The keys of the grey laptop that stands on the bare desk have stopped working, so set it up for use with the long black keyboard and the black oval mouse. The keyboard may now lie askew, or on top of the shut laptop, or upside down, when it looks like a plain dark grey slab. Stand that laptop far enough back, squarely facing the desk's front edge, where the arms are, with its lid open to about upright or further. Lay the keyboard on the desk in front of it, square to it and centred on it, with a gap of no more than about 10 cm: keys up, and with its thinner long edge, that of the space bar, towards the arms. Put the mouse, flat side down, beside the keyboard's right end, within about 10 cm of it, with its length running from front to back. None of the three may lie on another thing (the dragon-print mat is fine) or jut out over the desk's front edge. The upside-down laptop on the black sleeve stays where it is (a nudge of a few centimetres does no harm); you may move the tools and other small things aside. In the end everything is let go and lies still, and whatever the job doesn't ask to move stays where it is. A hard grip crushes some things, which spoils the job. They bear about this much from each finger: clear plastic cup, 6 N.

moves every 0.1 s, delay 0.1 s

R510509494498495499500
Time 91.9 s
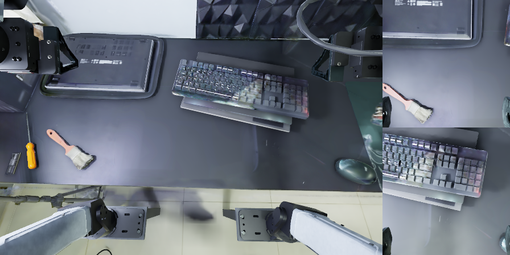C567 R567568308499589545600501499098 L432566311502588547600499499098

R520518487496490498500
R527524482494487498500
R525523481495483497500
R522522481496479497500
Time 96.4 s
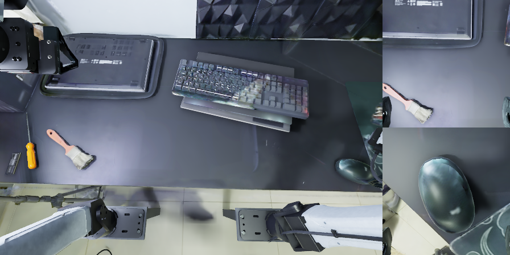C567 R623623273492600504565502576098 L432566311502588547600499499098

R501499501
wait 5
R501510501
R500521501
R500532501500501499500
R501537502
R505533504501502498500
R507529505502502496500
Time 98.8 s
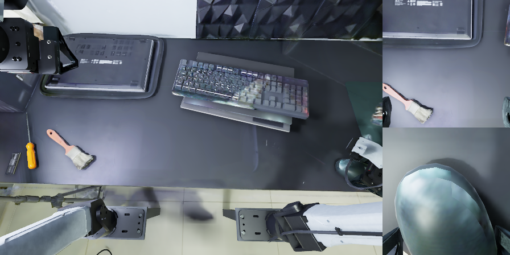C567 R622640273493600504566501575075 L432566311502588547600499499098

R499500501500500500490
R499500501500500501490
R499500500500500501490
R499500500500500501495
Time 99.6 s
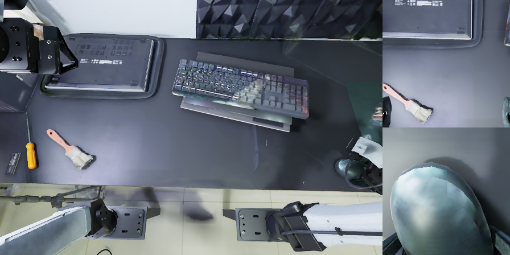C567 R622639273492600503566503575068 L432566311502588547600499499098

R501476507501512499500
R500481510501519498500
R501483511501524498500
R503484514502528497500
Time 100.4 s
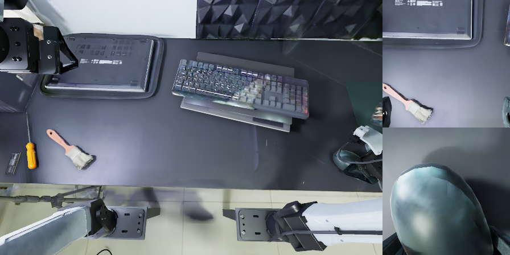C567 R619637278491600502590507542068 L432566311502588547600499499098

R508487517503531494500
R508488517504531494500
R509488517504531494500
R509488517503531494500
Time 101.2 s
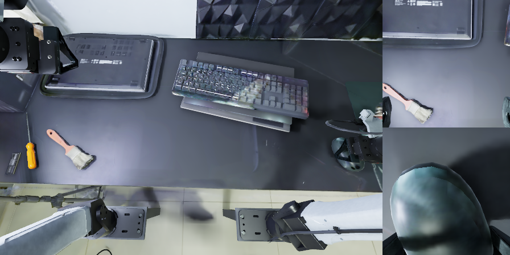C567 R617637286494600504599506488068 L432566311502588547600499499098

R511489513503522493500
R511489513503522493500
R511489512503520493500
R512489510503515494500
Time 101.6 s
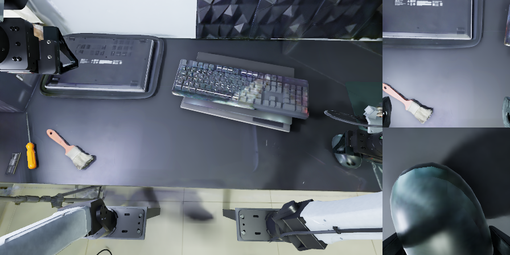C567 R616638288496600504595505469068 L432566311502588547600499499098

R513489507503509494500
R513489506503505494500
R513489506503503493500
R513489507503502493500
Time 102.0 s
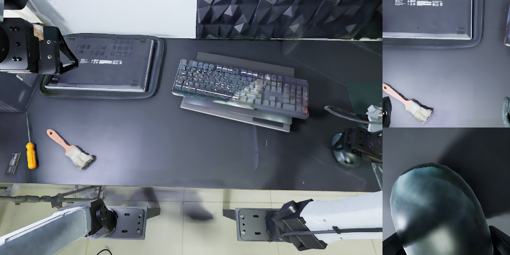C567 R616638289496600503592505462068 L432566311502588547600499499098

R513489506503501493500
R512489507503501494500
R510490506503500495500
R506492504503500496500
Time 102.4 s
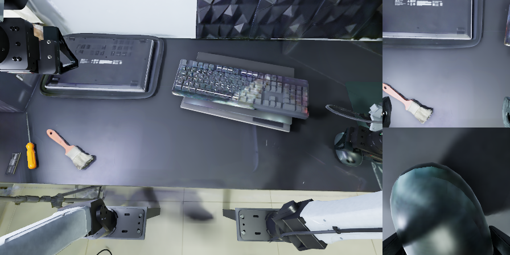C567 R619636290500600505592502461068 L432566311502588547600499499098

R503495502
hold
R498502499
R498502498
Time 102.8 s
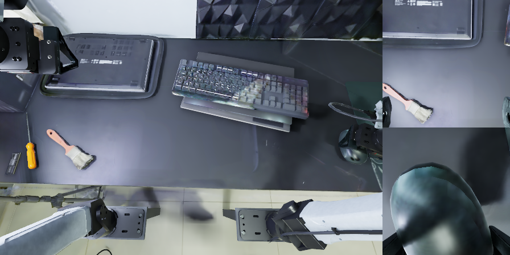C567 R620634290502600506592500461068 L432566311502588547600499499098

R498502498
R498502498
R498502498
R498502498
R498502498
R498502499
R498502499
R498507499
R499510499
R499512499
R501509501
R501510501
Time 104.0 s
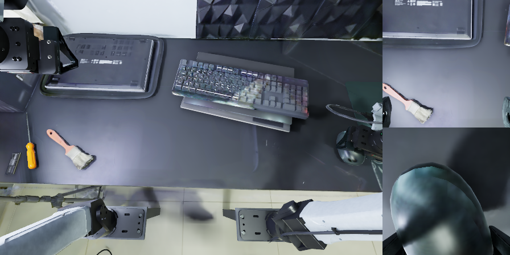C567 R619636290502600506592500461068 L432566311502588547600499499098

R501511501
R500514500
R500515500
R500513500499500502523
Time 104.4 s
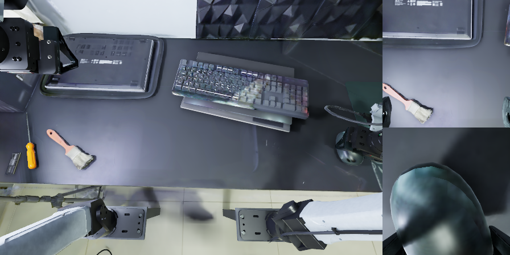C567 R619638290503600507592500461068 L432566311502588547600499499098

R500511500499500502522
R500509500499500502513
R499509500
R499509500
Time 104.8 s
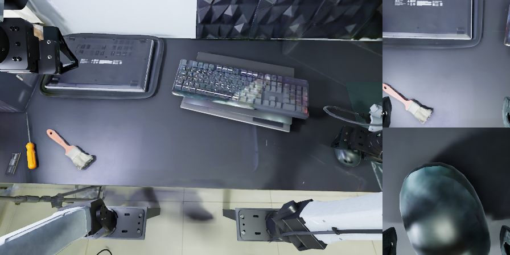C567 R620638290504600507592500461089 L432566311502588547600499499098

R499509499
R499507499
R500503500
hold
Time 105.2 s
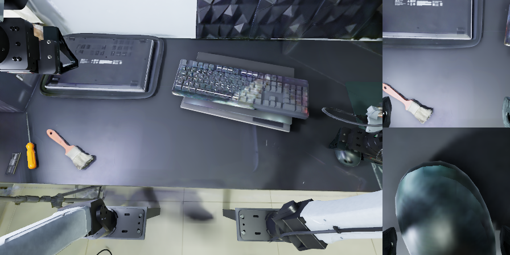C567 R619640290502600506592501461089 L432566311502588547600499499098

hold
R500488501
R500476501
R500466502
R500458502
R489461503505505503500
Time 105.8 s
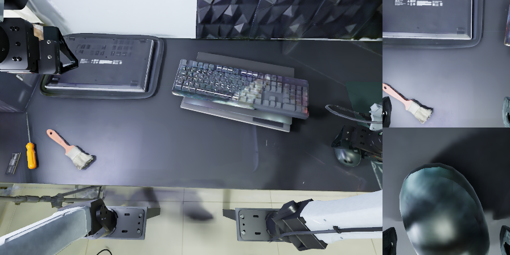C567 R620636291501600506592501461089 L432566311502588547600499499098

R480467504509509506500
R469476506512514510500
R464483508515517513500
R460488509516519515500
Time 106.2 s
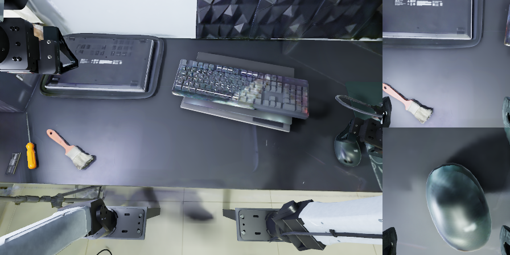C567 R615629292497599515588510453089 L432566311502588547600499499098

R460489512517520516500
R463487515518521515495
R465485517519521514495
R465485519520520513495
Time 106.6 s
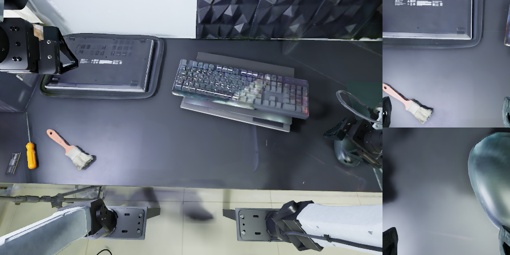C567 R602628293485594530574530440085 L432566311502588547600499499098

R466485520520520513500
R466485521520520513500
R468484522520520513500
R469484522521520513500
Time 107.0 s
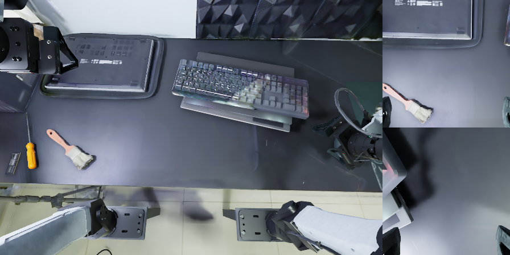C567 R591627297481586547557549433083 L432566311502588547600499499098

R471483521521521513500
R472483521521521514500
R473482522521521514500
R474482523521521514500
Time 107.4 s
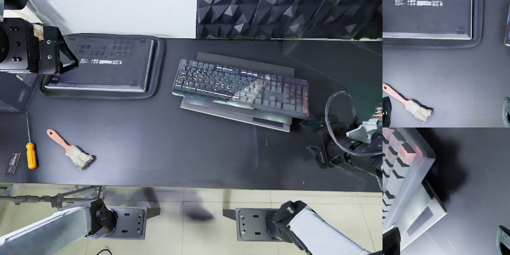C567 R580626300482575563536565433083 L432566311502588547600499499098

R475481523522521514500
R479484521521520512500
R483487519519519511500
R495487516515516507500
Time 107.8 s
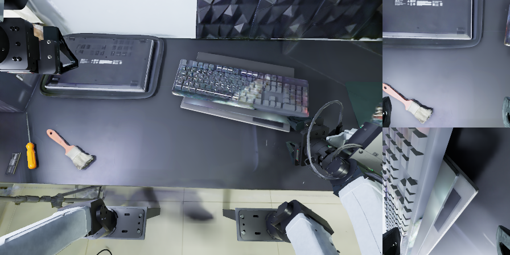C567 R568626303483562576516578440083 L432566311502588547600499499098

R503491514512514504500
R507494512511512501500
R504498509509509500500
R504499508509507499500
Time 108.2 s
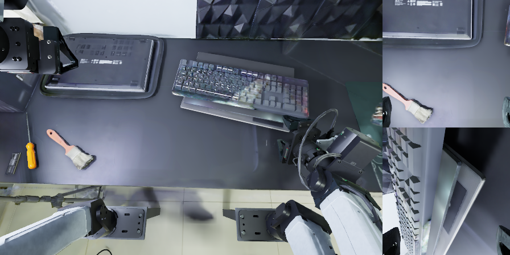C567 R566628304486557581505582443083 L432566311502588547600499499098

R506494508508506498500
R507493508508505497500
R506493508507504496500
R505497507506503496500
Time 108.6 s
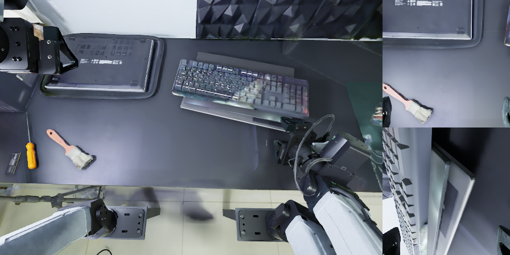C567 R566630305488555583502583445083 L432566311502588547600499499098

R505499506506503497500
R506497506506503497500
R506492507507502496500
R506488507507502496500
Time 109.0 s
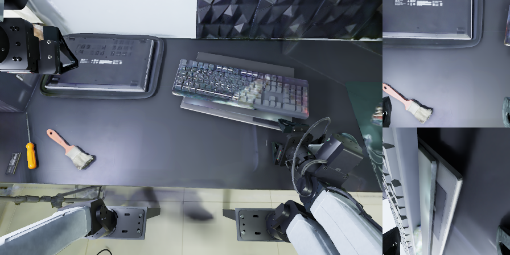C567 R565633304488555582501583444083 L432566311502588547600499499098

R506488507506502496500
R505491505505502496500
R505491505505502497500
R504492504504502497500
